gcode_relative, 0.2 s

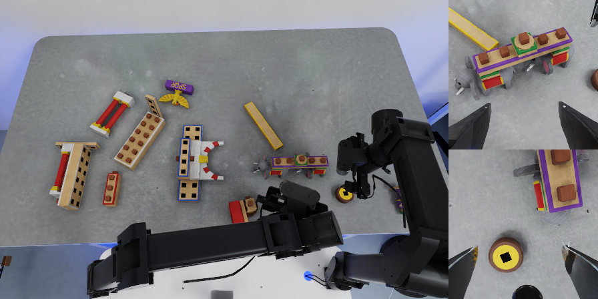R 255 -334 116, 2 18 -98, 98 -21 -2, 73. L 189 -183 157, 68 -26 -68, -36 -93 1, 61. Camera 5 -8 847, 41 0 -91, -1 -100 0

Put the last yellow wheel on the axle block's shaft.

T1 G91 G1 X-11.3 Y-14.6 Z-14.5 A-4.0 B0.8 C-2.8 S73.2
T2 G91 G1 X0.0 Y0.0 Z0.0 A0.0 B0.0 C0.0 S61.4
